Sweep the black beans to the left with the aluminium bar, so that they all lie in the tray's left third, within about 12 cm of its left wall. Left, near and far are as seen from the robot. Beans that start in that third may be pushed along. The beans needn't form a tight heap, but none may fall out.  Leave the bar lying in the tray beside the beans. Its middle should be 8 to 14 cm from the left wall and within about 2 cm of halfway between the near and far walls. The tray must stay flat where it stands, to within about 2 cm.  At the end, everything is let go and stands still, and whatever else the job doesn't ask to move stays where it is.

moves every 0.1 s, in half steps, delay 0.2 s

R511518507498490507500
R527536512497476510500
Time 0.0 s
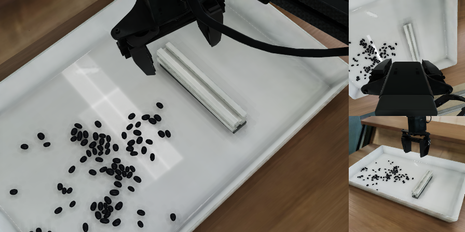C563 R499604322515599502411514456053

R535550516495476510500
R534548514496480508500
R529544511496484506500
R519526506497492503500
R514524504499492503500
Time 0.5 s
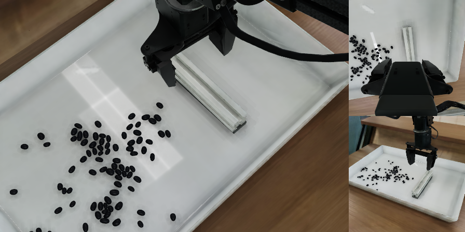C563 R503614325506600502418506442053

R508528499499488503500
R509528497496490501500
R508524499496492501500
R508522499498492501500
R508522499498492501500
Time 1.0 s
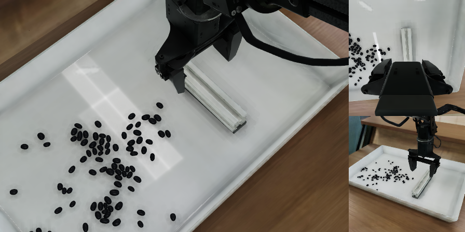C563 R505618326501600502422502438053

R508522497498492501500
R508522499497492499500
R508518497497492499500
R505512496
R505506496
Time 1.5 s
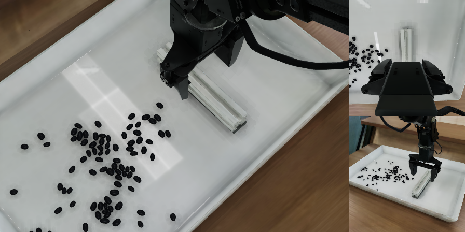C563 R505622327499600502425501434053

R506506498
R506506498
R506506498
R503504497
R503504497
R502502499
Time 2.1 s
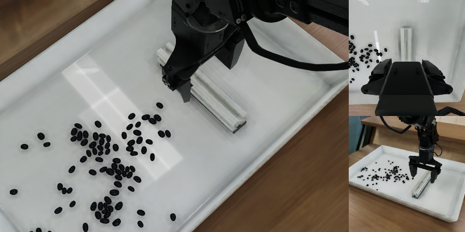C563 R506623327499600501426500433053

hold
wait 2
R500510500
R498520501
R497528499497498499491
R499530498497498499491
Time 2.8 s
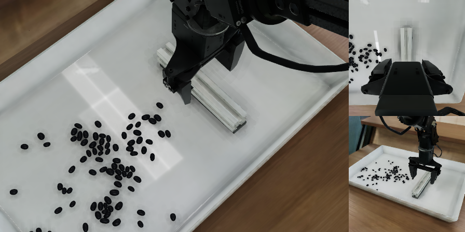C563 R506624327499600501426500433053

R499522498500500500485
R499514498500500500489
R499506498500500500468
R497502499500500500473
R497500499500500500485
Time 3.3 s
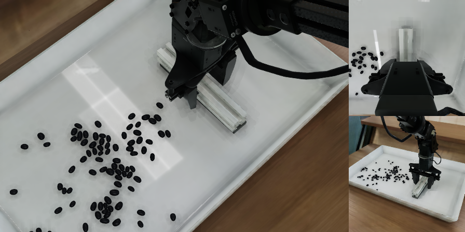C563 R506629327500600501427500432030

R497498499500500500489
R497500499500500500489
R499500498500500500489
R491498492
R482498489
R468498479500496500490
R459498472
R447500463
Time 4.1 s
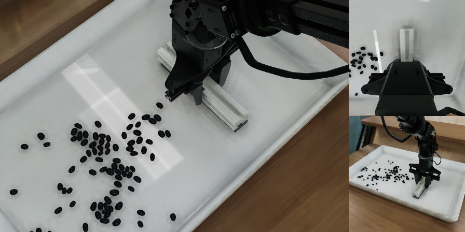C563 R506630326500600501426500432020

R444500460
R445502455
R444502453497494499490
R445502455
R445502455
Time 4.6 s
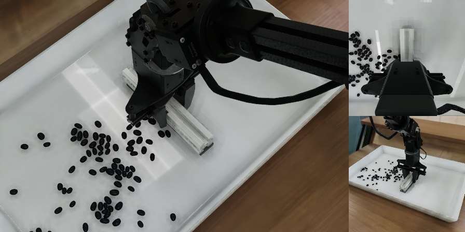C563 R495630319500600501427500432020

R451500455
R459502459
R467502465
R477500476
R482502479
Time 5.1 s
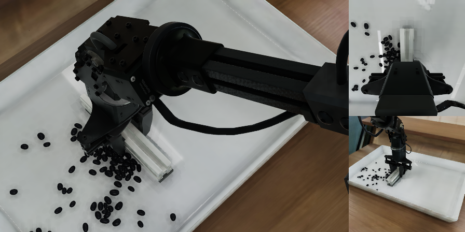C563 R485630312499600501428500431020

R482502479
R482500479
R482502477
R482500479
R482500479
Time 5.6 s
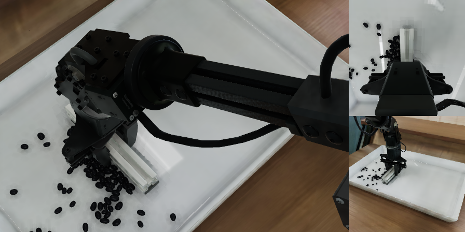C563 R482630309499600501428500430020

R485502480
R489502485
R494502487
R497500491
R497502491
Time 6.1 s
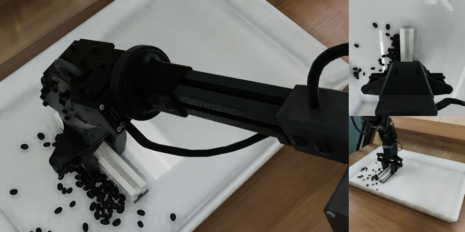C563 R479630306499600501428500430020

R495502491
R497502491
R497502492
R498500494
hold
hold
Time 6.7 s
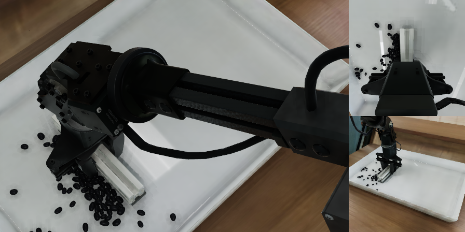C563 R479630306499600501428500430020

hold
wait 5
R500500500500500500514
R500500500500500500508
R500500500501500502505
R499494504
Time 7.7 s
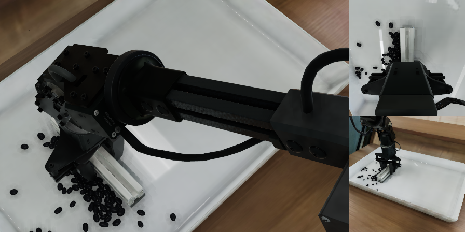C563 R479630305500600500429500430025

R500494506
R500496506
R499474504503502501511
R499454503500500500511
R501424504500500500517
R497404505503500503512
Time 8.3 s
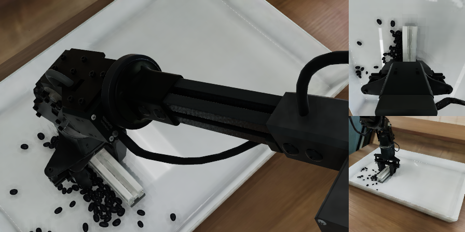C563 R479629304501600499429500430035

R497414505504500505510
R499436503
R501466502
R499484504
R501492504
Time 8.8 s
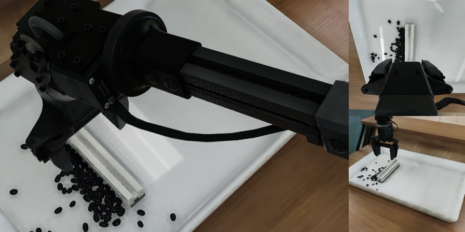C563 R478613304501600499429500429052

R501494502
R501496502
R503494503
R503496501
hold
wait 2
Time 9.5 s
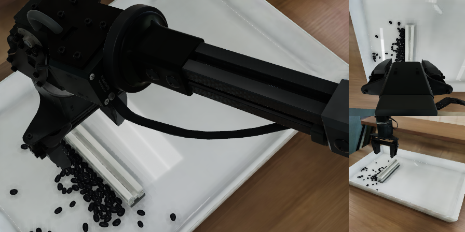C563 R478612304500600500429500429052

hold
hold
hold
hold
hold
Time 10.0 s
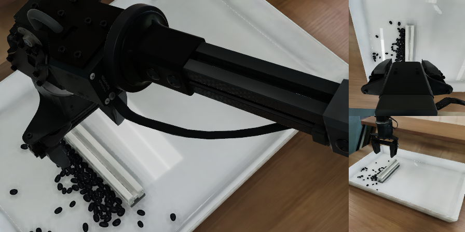C563 R478612304500600500429500429052

hold
hold
hold
hold
hold
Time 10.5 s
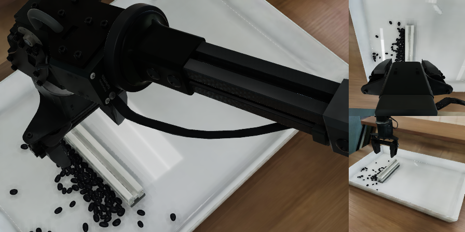C563 R478612304500600500429500429052

hold
hold
hold
hold
hold
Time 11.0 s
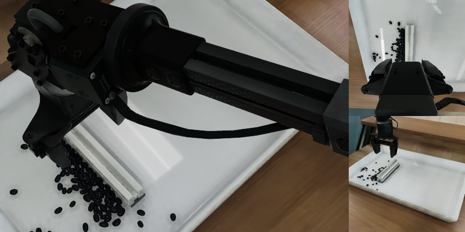C563 R478612304500600500429500429052

done
